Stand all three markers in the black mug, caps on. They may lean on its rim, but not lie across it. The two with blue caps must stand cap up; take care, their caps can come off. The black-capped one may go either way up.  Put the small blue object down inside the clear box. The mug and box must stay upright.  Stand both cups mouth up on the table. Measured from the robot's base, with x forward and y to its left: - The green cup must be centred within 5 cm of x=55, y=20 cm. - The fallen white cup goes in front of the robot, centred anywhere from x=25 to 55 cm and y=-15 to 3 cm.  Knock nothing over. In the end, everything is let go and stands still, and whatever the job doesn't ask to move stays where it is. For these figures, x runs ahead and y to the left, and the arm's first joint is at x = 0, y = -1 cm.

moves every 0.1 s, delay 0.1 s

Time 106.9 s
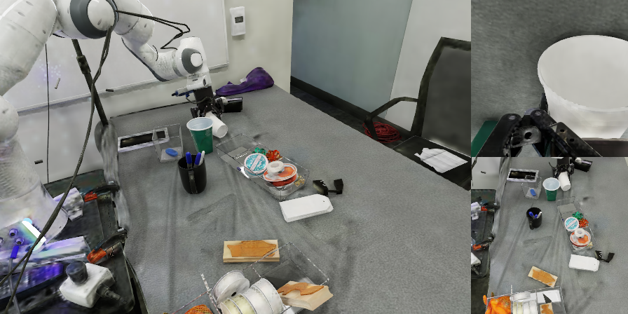C535 R465651520516596478577502564074e399527447

R503502502
R503502502
R503502502
R503502502
R503491502
R503480502
R503469501
R502460499503499501490
R512452491506499505490
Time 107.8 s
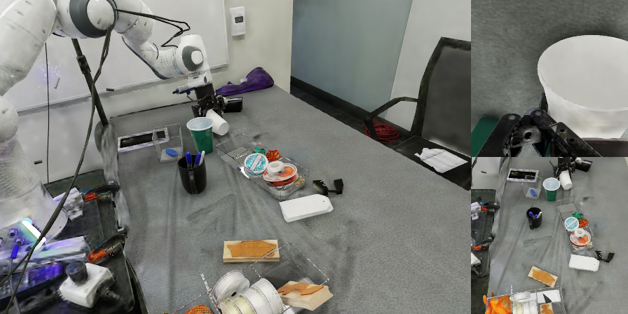C535 R467647522518596481577499564074e400525445

R521447482510499509490
R529448470514499513490
R533449463517499515490
R527459459518499515490
R519468459517499514490
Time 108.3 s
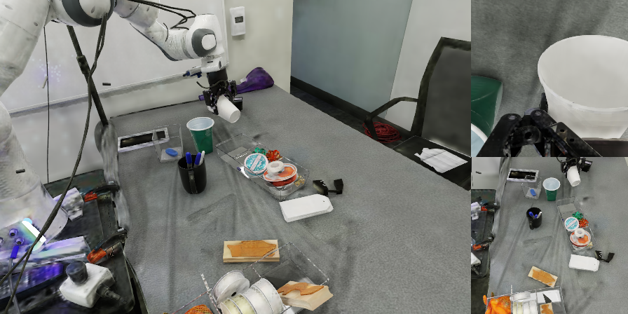C535 R483630514508600495578497563074e406516435

R511476460516498512490
R500484472512498509490
R498486472512498508490
R498486470512499509490
R502485464513499510490
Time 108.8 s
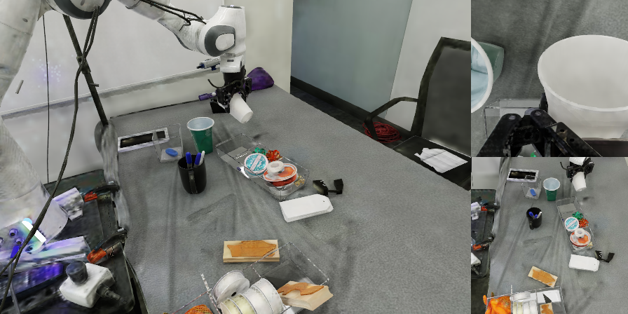C535 R491624503497600508578497563074e412511423

R502486469511499507490
R503486466511499507490
R501486465512499508490
R502485462513499510490
R499486468510499508490
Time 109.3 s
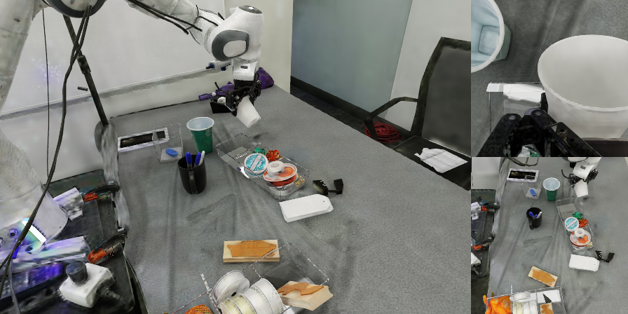C535 R497622491488597521578496562074e416508413

R500486466510499508490
R499485466511499509490
R500485463512499510490
R498486470510499508490
R501486468510499508490
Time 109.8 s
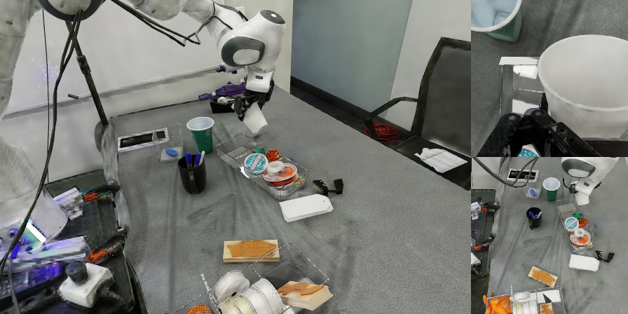C535 R503619475479592533579496561074e420508403

R502485469511499509490
R505484466513499510490
R505486474511499508490
R508488473512499508490
R509490473513499509490
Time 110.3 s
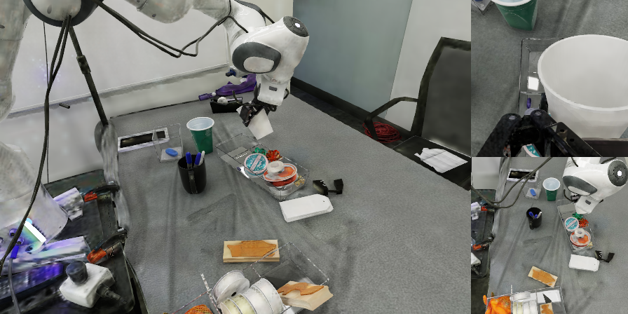C535 R506616461471586542579497561074e423509395

R511491470514499510490
R510492477512500508490
R511492474513500508490
R510492473514500509490
R510490468515500510490
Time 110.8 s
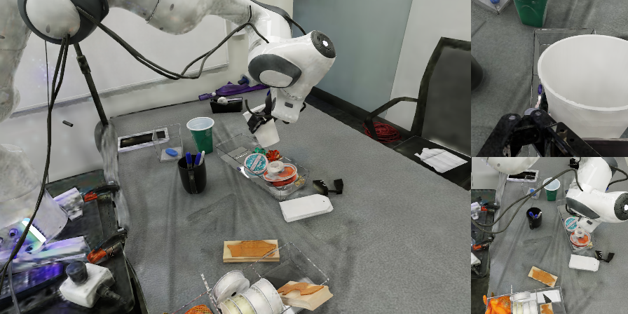C535 R510615448463577551580498560074e428514387

R509491476513500508490
R508493473514500508490
R505493472515500509490
R504493467516499510490
R504494475513500508490
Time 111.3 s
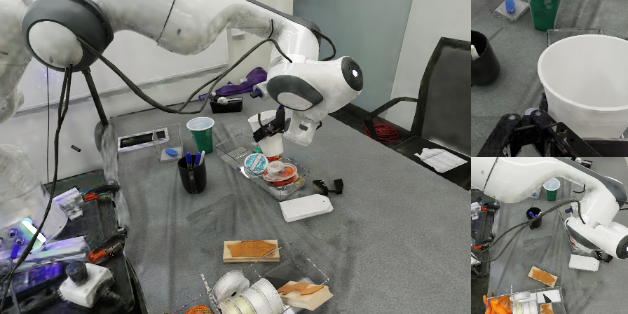C535 R512614435456567560580499560074e433521379

R498497475514500508490
R490500475515500509490
R487499480514500508490
R478503485512500507490
R469505492511500506490
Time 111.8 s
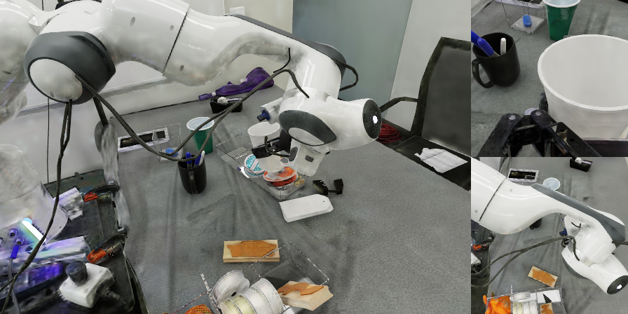C535 R509616423449554568580500560074e436530371

R464505498509500506490
R457506504508500505490
R452507506507500504490
R448507507506501503490
R460502507504502501490
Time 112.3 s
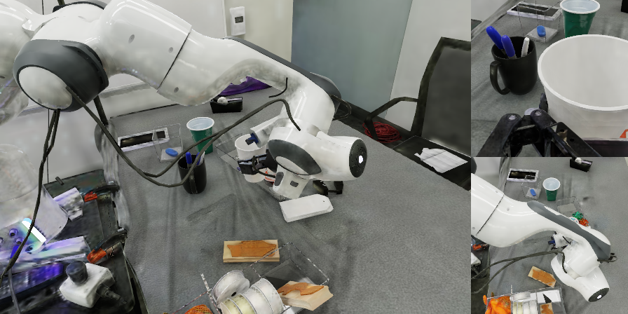C535 R498623420445544571579500561074e435530367

R460505506503502501490
R460508506502502501490
R459512506502502501490
R464511505502503500490
R471511505502503500490
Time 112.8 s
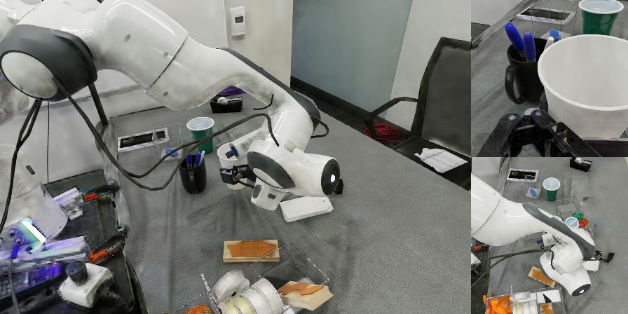C535 R484630421443539572578501562074e433526366

R478510503501503499490
R483508503
R487507503
R489505502
R491504502
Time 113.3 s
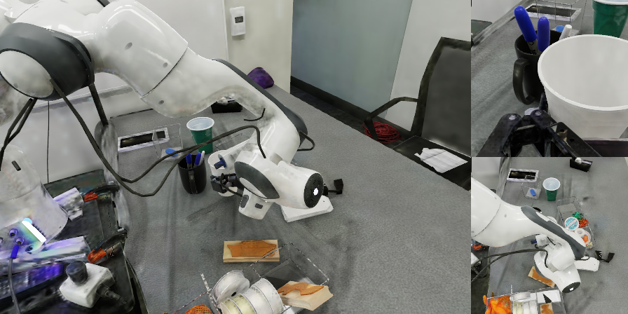C535 R479635422443539572579501562074e433525365

R491504502501502499490
R492504502
R492505502
R494505502
R495503502
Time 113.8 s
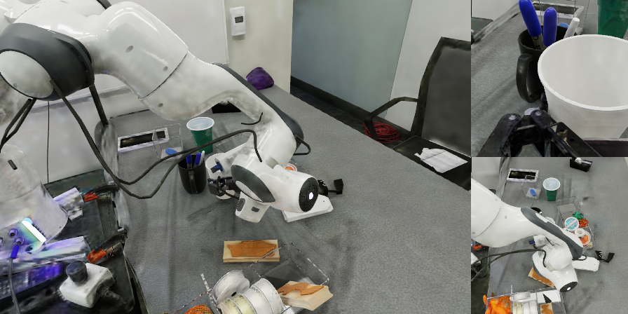C535 R477638421443539572579501562074e433525365

R496501503
R497500503
R497499503
R497499503
R497499503
R497499503
R497498503
R497498502
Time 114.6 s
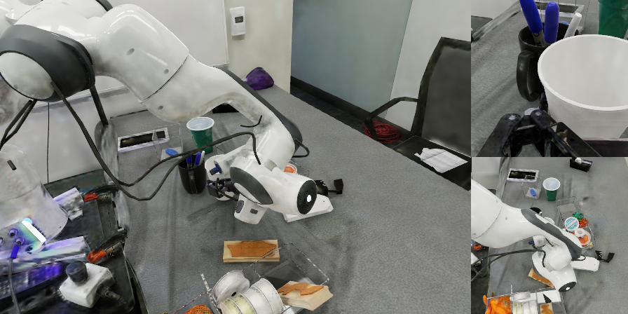C535 R476639422443538573579501561074e433526365

R498497501
R499496500
R499496500
R499496500
R499496500
R499496500
R499496500
R498496499
R498496499
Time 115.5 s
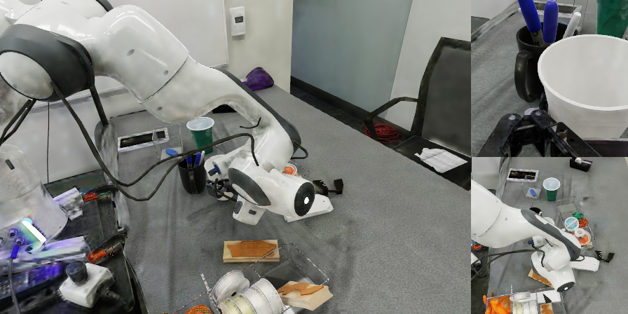C535 R476639422444538574580500560074e433525365

R499497500
R499498500
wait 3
R499503501
R499506501
R499508501
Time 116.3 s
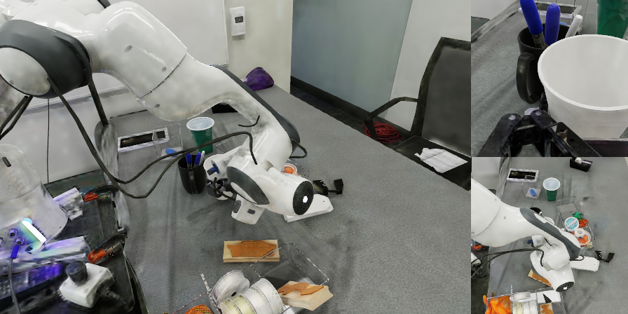C535 R476639422444538574580500560074e432524365

R500509501
R500510502
R500512502
R501512502
R501511503
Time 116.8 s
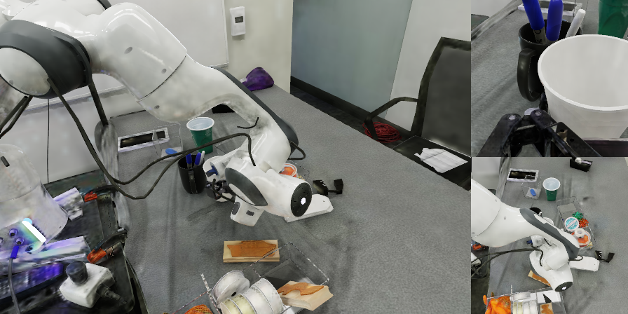C535 R475640422445539574580500560074e432525365

R501509503501500501514
R502508502501500501514
R502507502501500501514
R503506502501500501509
R503506502
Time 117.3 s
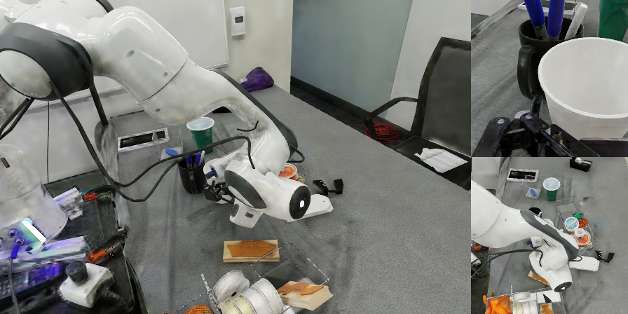C535 R475641422445539574580500560088e433526365

R503505502
R503505502
R503505502
R503505502
R503506502
R503505502
R503504502
R504503501
R504502501
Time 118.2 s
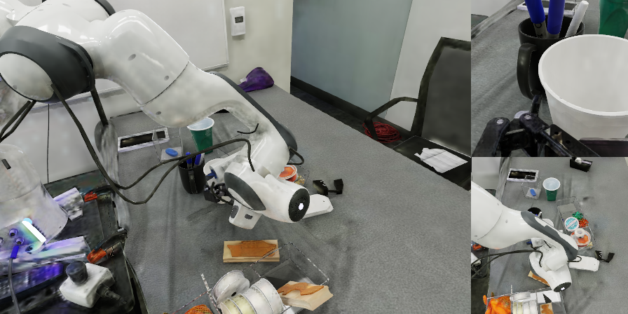C535 R474642422445538574580500559088e433526365

R505502501
R504502501
R504502501
R504502501
R504502501
R504502501
R503501501
R502501501
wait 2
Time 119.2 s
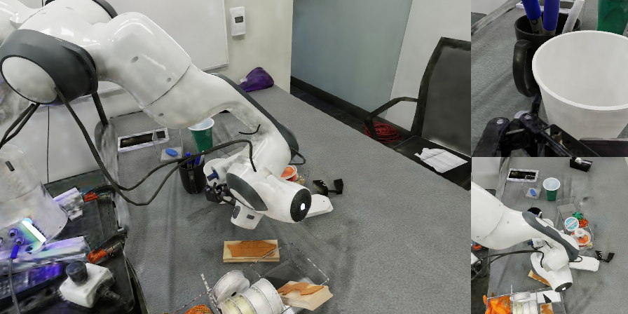C535 R476643423445538574580500559088e434527365

R499498499
R499498499
R499498499
R499498499
R499498499
R499498499
R499498499
R498498499
R499499499
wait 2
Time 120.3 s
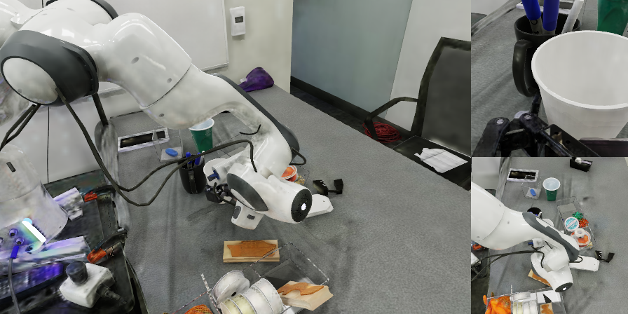C535 R476643423445538574580500560088e434528365

hold
R504494494
R508489487
R518478475
R526469464
R524467465498500499500
R520469469
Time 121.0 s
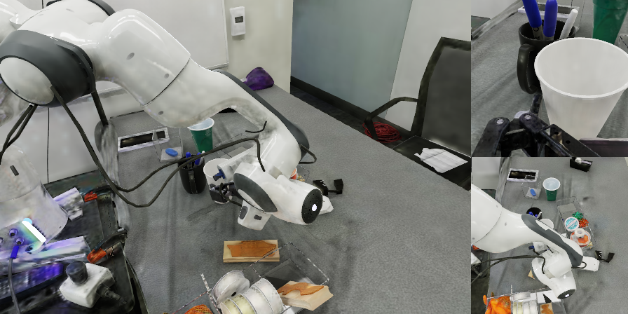C535 R481637417445537575580499560088e433527364

R510461480
R502450489498499502500
R498460495497499502500
R497472497497499501500
R496486498
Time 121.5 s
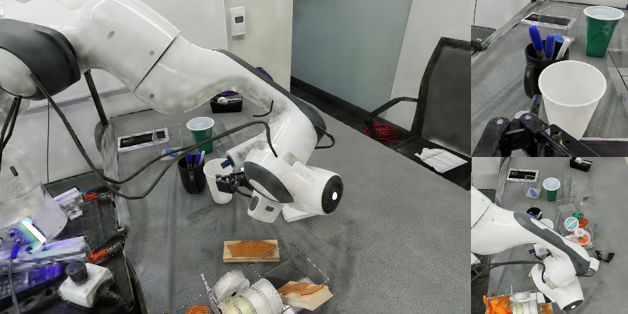C535 R486624411445537575580498560088e431524362

R494495499
R493499500
R493499500
R493499500
R495498499
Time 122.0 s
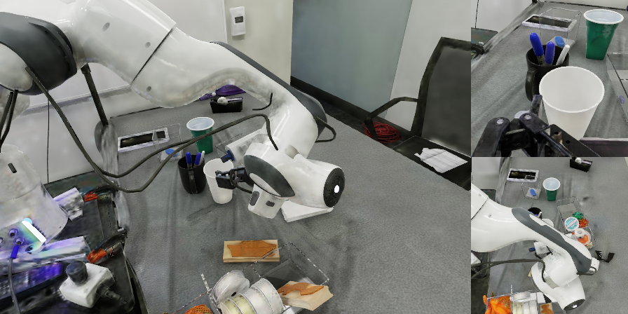C535 R485622411444537574580499560088e431522363

R498498498
R500498498
R500498498
R500499498
hold
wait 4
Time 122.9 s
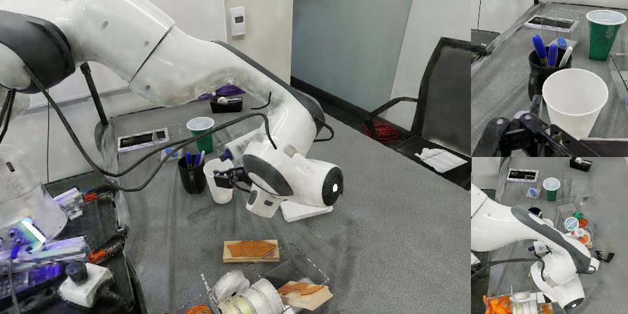C535 R484621411444537574579500561088e430522362

hold
hold
hold
hold
hold
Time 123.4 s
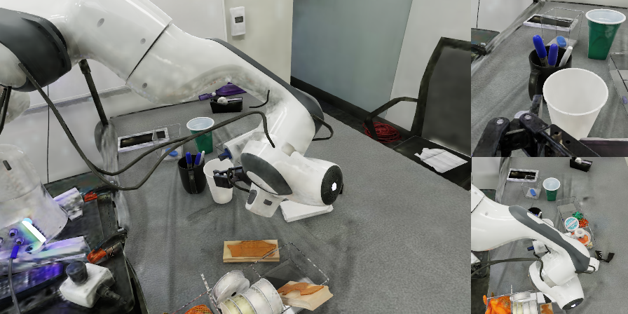C535 R484621410444538574580500560088e430521362

hold
hold
hold
hold
hold
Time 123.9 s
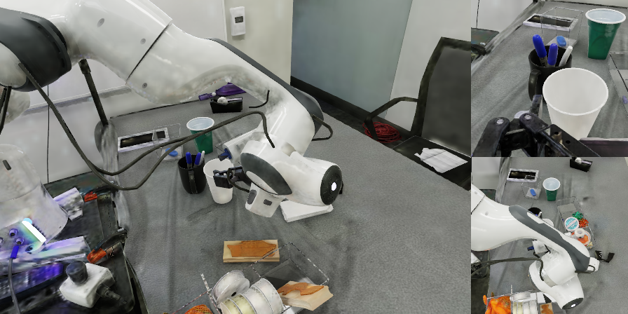C535 R484621410444538574580500560088e430521362

hold
hold
hold
hold
hold
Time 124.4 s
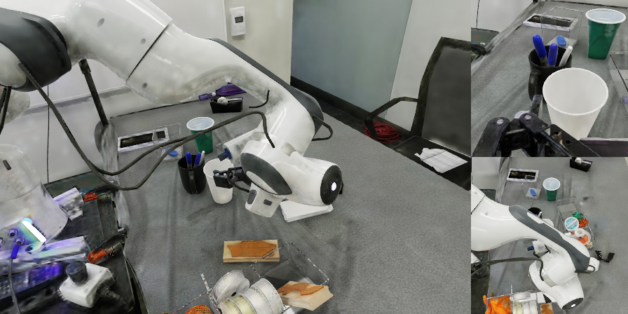C535 R484621410444538574580500560088e430521362

hold
hold
hold
hold
hold
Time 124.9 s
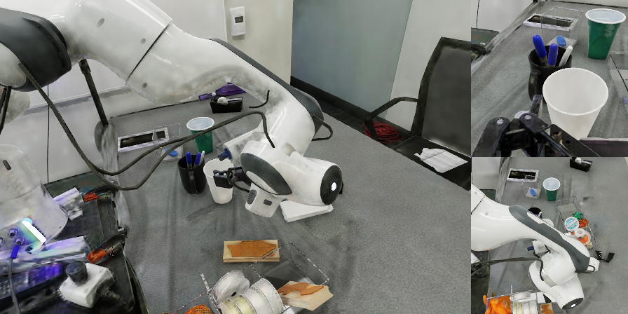C535 R484621410444538574580500560088e430521362

done
